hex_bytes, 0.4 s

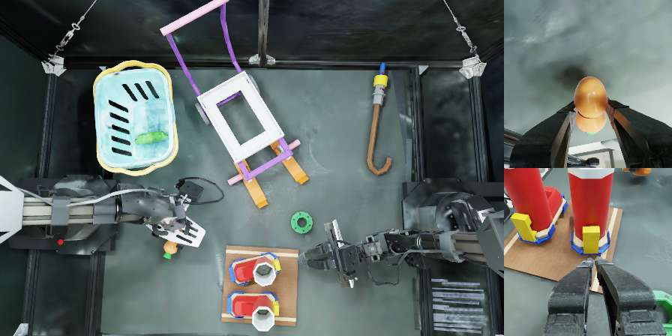R 109 797 -107, -91 34 -23, -24 0 97, 0. L -208 821 -59, -14 94 -32, 92 0 -40, 26. Camera 866, -1 99 15, 100 1 0

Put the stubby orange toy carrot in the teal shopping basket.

800800800800800800FFF9167AA39779989CA60FFF
